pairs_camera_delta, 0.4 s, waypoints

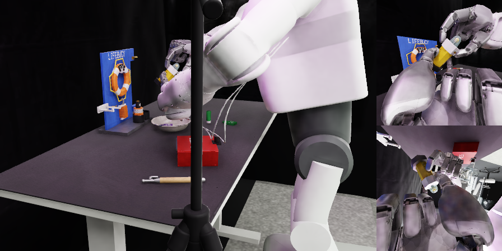R -53 -189 1205, -48 81 -33, 68 58 44, 37, tips -53 -73 196, -50 -121 197, -28 -78 95, -8 -81 90, 11 -88 80. L -68 -168 1199, -26 -82 51, 51 33 79, 32, tips -50 79 190, -49 122 192, -28 84 91, -7 86 85, 10 93 75. Camera 391, 0 -96 -28

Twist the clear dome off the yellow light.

R: position x=-1 y=-1 z=+0 rotation rx=+10.4 ry=-11.2 rz=-1.9 grip=-37 | L: position x=+0 y=+0 z=+0 grip=-32 thumb thumb_x=+0 thumb_y=+0 thumb_z=+0 middle middle_x=+0 middle_y=+0 middle_z=+0
